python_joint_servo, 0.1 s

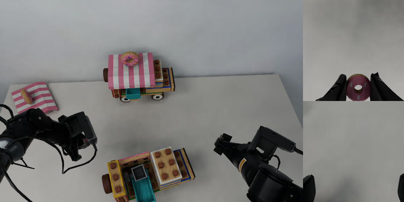R joints 50 57 -43 -40 63 96, 232 -223 212, 64 -12 -76, -46 -86 -24, 78. L joints 0 88 -57 -26 54 78, 304 216 124, 17 -32 -93, -91 -41 -3, 22. Camera 14 15 800, 54 -3 -84, -5 -100 0
right.servo_j([0.866, 0.993, -0.753, -0.705, 1.106, 1.677])
right.gripper.move(0.078)
left.servo_j([-0.004, 1.535, -0.997, -0.447, 0.950, 1.362])
left.gripper.move(0.022)

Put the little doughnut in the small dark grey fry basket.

right.servo_j([0.865, 0.993, -0.753, -0.705, 1.106, 1.676])
right.gripper.move(0.079)
left.servo_j([-0.084, 1.487, -1.063, -0.403, 1.009, 1.241])
left.gripper.move(0.000)
